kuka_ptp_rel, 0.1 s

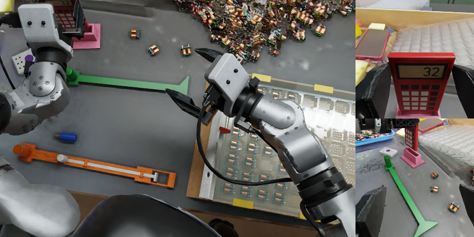R joints -62 -29 57 11 51 9 29, 295 106 145, 10 96 -27, 99 -11 -1, 79. L joints -54 95 -104 -16 -88 -55 52, 303 358 145, 86 49 -17, 49 -87 0, 62. Camera 100 17 724, 20 11 -97, 47 -88 0

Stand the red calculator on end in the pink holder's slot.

R: PTP_REL {A1 0.41, A2 0.68, A3 -0.10, A4 0.57, A5 -0.20, A6 -0.88, A7 -0.10}
R: GRIP(79.7)
L: PTP_REL {A1 0.17, A2 -0.38, A3 -0.07, A4 0.29, A5 0.12, A6 -0.20, A7 0.05}
L: GRIP(49.7)
